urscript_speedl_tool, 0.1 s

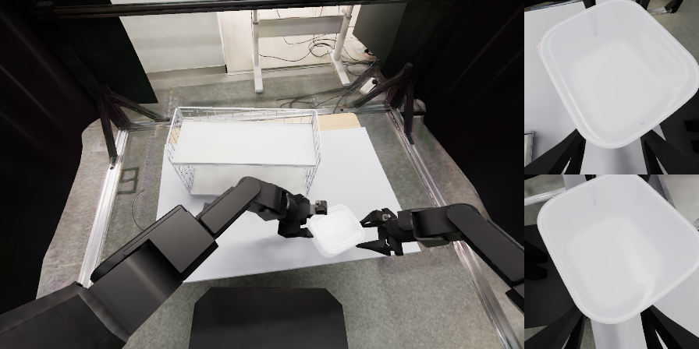R 261 623 174, -68 73 8, 16 4 99, 52. L 130 620 199, 68 72 -12, -16 -2 -99, 52. Base. Camera 723, 0 86 50, 100 0 0

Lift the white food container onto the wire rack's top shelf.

speedl(in_tool([0.204, 0.013, -0.076, 0.06, 0.02, -0.07]), a=5) # right
rq_move(124) # right
speedl(in_tool([0.070, -0.002, -0.210, 0.14, -0.01, -0.02]), a=5) # left
rq_move(122) # left
set_base([0.000, 0.000, 0.00])
